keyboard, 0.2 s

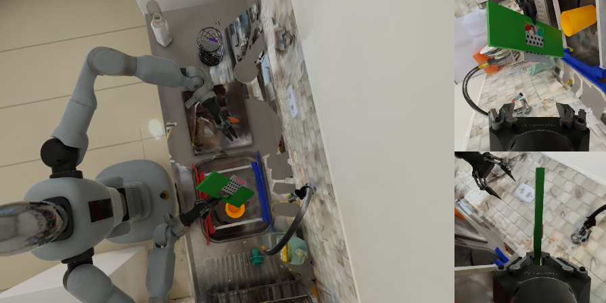R -17 1338 -70, 82 -13 55, 37 -63 -69, 12. L 41 1258 173, 56 7 -82, 27 93 26, 76. Camera 1456, 1 100 9, 100 -1 0

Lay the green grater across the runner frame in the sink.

R> a2 f5 s16 k7 q1 l5 x12 L> a5 f5 s18 i8 e1 x20
